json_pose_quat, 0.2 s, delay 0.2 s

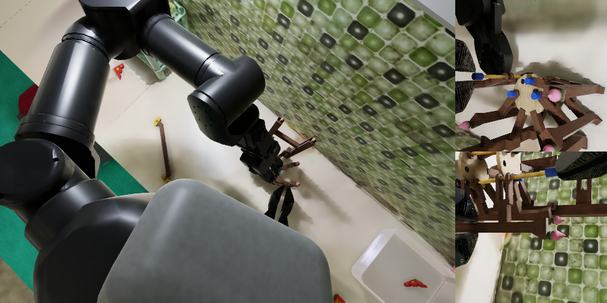R 284 -100 71, 92 31 -26, 33 -95 2, 12. L 277 -36 182, 4 -51 -86, 99 13 -2, 9. Camera 160 37 851, 11 10 -99, 67 -74 0
{"right": {"position": [0.284, -0.100, 0.071], "rotation": [0.094, -0.781, -0.137, -0.602], "gripper": 0.012}, "left": {"position": [0.277, -0.036, 0.182], "rotation": [0.192, 0.635, 0.725, -0.183], "gripper": 0.009}}

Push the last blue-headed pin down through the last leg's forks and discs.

{"right": {"position": [0.285, -0.098, 0.074], "rotation": [0.102, -0.777, -0.136, -0.607], "gripper": 0.000}, "left": {"position": [0.275, -0.036, 0.165], "rotation": [0.188, 0.635, 0.726, -0.186], "gripper": 0.000}}
